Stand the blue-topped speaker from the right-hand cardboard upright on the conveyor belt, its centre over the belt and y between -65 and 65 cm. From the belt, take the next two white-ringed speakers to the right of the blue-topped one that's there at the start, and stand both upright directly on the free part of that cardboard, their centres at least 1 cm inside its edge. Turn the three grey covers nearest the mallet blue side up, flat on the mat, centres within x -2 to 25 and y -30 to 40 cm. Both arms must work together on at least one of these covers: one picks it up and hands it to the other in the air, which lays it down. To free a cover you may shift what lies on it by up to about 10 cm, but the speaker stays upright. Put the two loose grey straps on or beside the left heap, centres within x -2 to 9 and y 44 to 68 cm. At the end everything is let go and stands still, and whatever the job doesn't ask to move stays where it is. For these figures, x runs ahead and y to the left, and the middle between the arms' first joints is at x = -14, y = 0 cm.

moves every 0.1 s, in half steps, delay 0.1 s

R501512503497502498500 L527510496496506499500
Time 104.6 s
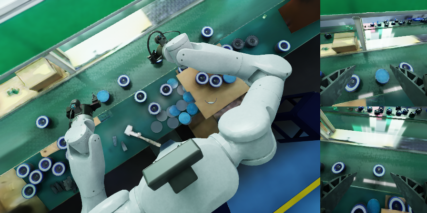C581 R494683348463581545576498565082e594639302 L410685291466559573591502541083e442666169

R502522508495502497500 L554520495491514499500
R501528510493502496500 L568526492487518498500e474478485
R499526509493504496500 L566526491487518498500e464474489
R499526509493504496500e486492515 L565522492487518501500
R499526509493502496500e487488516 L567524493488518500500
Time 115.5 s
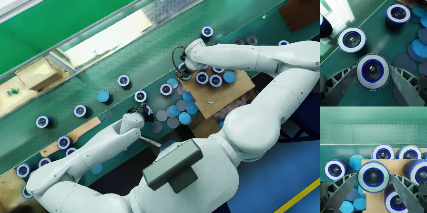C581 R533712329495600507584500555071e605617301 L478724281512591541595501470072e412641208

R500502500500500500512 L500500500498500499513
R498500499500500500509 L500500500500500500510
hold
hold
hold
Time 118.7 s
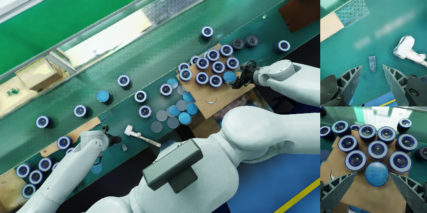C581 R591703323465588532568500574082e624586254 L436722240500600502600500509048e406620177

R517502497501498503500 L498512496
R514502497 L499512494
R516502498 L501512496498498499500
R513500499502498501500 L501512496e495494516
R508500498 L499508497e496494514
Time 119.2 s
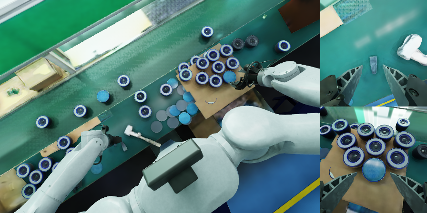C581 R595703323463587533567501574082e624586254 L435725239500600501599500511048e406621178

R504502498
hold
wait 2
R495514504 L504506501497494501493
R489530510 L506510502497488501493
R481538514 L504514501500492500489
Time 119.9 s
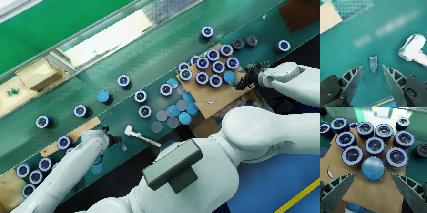C581 R595705323463587533567500574082e624587255 L435726239500600500599500514044e406621180

R478538515 L501516498500498500492
R483530511 L501514498500500500495
R487522508 L501510498
R494512506500500500477 L502506497498500499474
R495506504500500500477 L502506497498500499474
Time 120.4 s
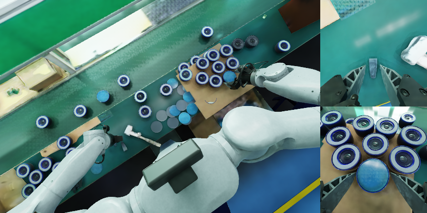C581 R592712326463587533566500575077e625592261 L435729240500600500599500516028e406622181

R499502502500500500487 L502504501500500500486
R499500502500500500488 L500502500500500500494
R501482498500500500488 L501490498500500500494
R502462497500500500488 L502480497500500500494
R504440498 L501466498e498478492
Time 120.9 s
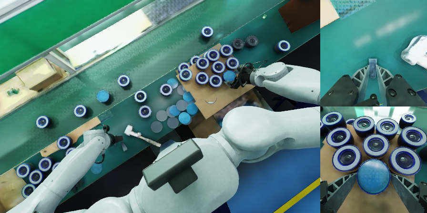C581 R591710326462587532566501575071e625591260 L436728239500600500599500516015e406621181

R507428497 L499458502e498476489
R507452500 L496472502
R506482502 L500490500
hold
hold
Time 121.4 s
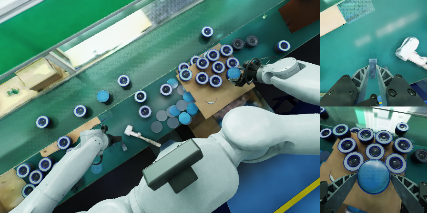C581 R592701326463587533566500575071e624586254 L436723239500600500599500516015e406618179

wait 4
R477492502 L490500489500498500490
R453486503 L481500478500494500490
R435488505 L477500473500492500490
R432494506 L478500471498494499490
R426496507 L479500470498494499490
R424498507 L476500470500492500490
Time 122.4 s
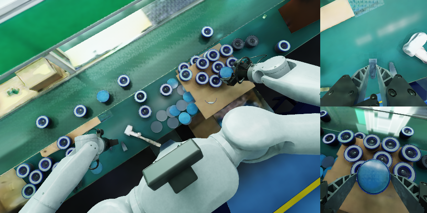C581 R579699326463587533567500574071e624587255 L431722234500600500598500521015e407616172

R424498507 L478500469500492500490
R424498507 L479500470500494500490
R424498507 L479502470499494502490
R425498506 L479502470497494501490
R425498506 L479500470498494499490
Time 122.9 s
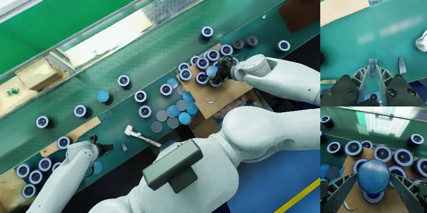C581 R563699327464587533567500574071e625592261 L426722228499600501596500526015e410614165

R422498506 L476500470500492500490
R422496506 L476502467500492500490
R422496506 L476502467498492499490
R422498506 L476502467497492501490
R421498503 L475500469499492502490
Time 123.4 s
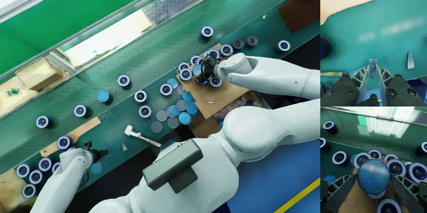C581 R544699329464587533567500574071e623600273 L420722220500600500595500533015e414611158

R421498503 L478500469500494500490
R423496505 L476502467498494499490
R422496506 L478502469498492499490
R422498506 L476500470499492502490
R422502506 L476500467499492502490
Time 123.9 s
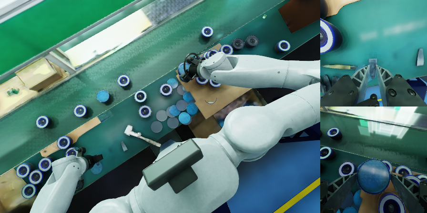C581 R527699330463587533567500574071e617608286 L414722214500600501593500538015e417609152

R423504505 L478502469500492500490
R423508505 L476502467500492500490
R423510505 L476500467497494501490
R426514504 L475500469497494501490
R426518504 L475500472500492500490
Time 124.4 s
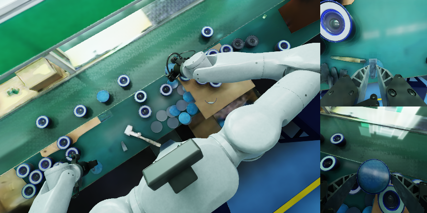C581 R510702331463587533567500574071e606616299 L409722207500600500590500543015e421606148

R427522505 L475500469500492500490
R428524503 L475500469499492502490e505482496
R430526502e441546531 L474500471499492502490e503480499
R431526500e440546525 L479502467498494499490
R432530498 L476502467498494499500
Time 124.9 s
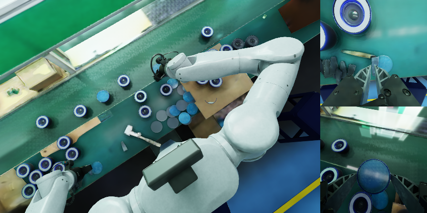C581 R495707333463587533567500575071e593624308 L404722201500600500588500548004e422604147

R433530499 L475502469499492502508
R431528503 L474504471499492502508
R500500500 L500500500500500500506
R500500500 L500500500500500500500
R501504510
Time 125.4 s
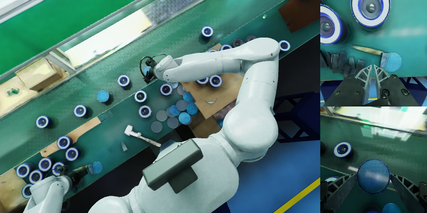C581 R485711333462587532566501575071e583630312 L400722196500600500586500551005e423603146

R487504501 L494500494
L498500499
hold
hold
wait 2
R480506501 L504504505500506500531
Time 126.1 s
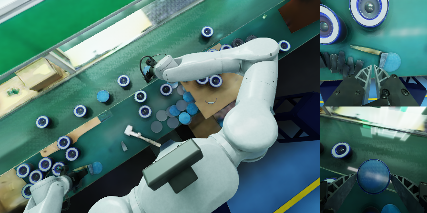C581 R484712333462587533566500575071e581631312 L400722196500600500586500552005e423603146

R461514501 L510508511500512500531
R450520496 L516510515500514500519
R450522496 L519510515500514500500
R462528496 L518510512499514497500
R473530497 L517508511499512497500
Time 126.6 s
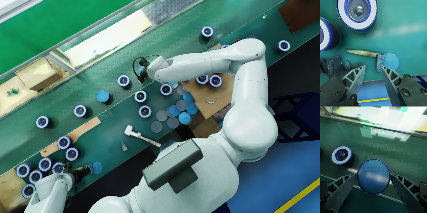C581 R475716334463586533567500575071e574634313 L402723198499600500590500543035e422604147

R482528495 L513506509500510500500
R489524495 L512506508500508500500
R495520497 L510506507500506500500
R499518497 L508504505500506500500
R499516497 L508504503
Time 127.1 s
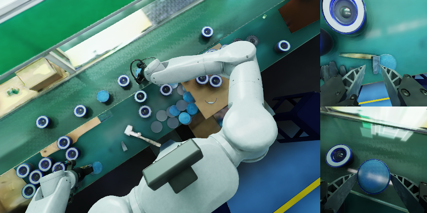C581 R472722334463587533567500575071e569637313 L404725200499600500593501536035e421605148

R499514497 L508504503499504497500
R499514497 L508502505
R499512497 L507502504500504500500
R499508497 L503502502e495494508
R499502497500500500514 L503502502e495492508
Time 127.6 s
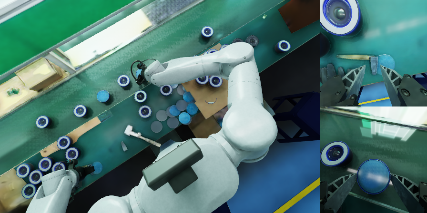C581 R472725334463587533566500575071e569638313 L405725201500600500594500534035e420605149

R499500497500500500512 L504502498
R499500497500500500509
hold
hold
hold
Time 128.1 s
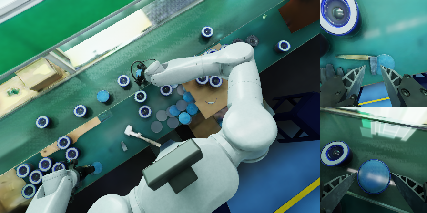C581 R472725334463587533567500575082e569638313 L405726201500600500594500533035e419604150

hold
hold
R510478492 L502506504500502500493
R520456484 L502514504500504500493
R512446482500498500500 L503516502500504500495
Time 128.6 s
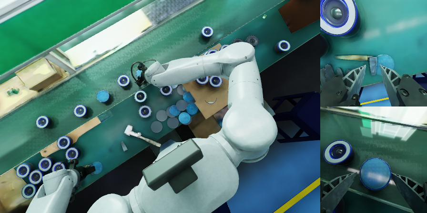C581 R473723332463587533566500575082e569638313 L405726202500600500595500532032e419604150

R500446481502494501500 L502516497
R473464480502488501500 L501512496
R454480482500486500500 L499510497
R440494482500484500500 L499508497498500499479
R436500484499482502500 L499506497498500499479
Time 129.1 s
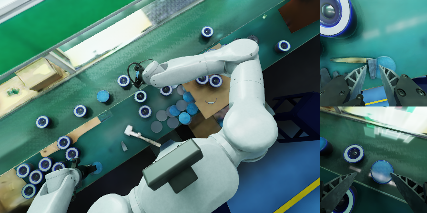C581 R467714326460587529559500581082e568635314 L405729202500600500595500531019e418606152

R435504486499484502500 L499504497500500500489
R441504488502486501500 L500502500500500500493
R461502491502490501500 L501502498498500499493
R469502492500492500500 L499496497498500499493
R470504495500492500500 L499490497
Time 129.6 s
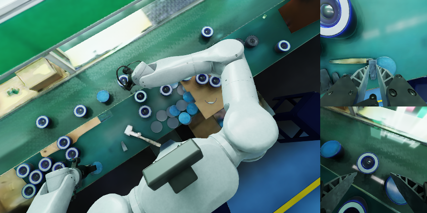C581 R456715324457586525550500586082e559637315 L406729202500600500595500531016e418606152

R467502493500492500500 L499486497
R474502495500492500500 L498488499
R483500496 L498492499
R493500500 L498490499
L499486502
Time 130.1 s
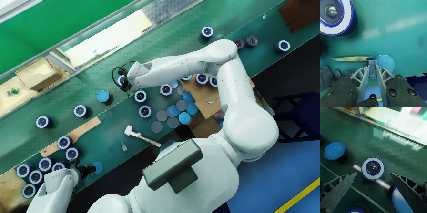C581 R450716322455586523545500589082e554637314 L406727201501600500595500531016e419605151

L497486501
L497486501
L498486499
L499486502
L499492502
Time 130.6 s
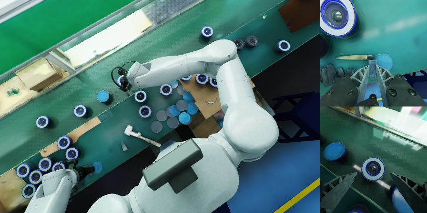C581 R450716322455586523545500589082e554637314 L406723201500600500595500531016e420603150

Le497490505
Le497492505
L501502496
hold
hold
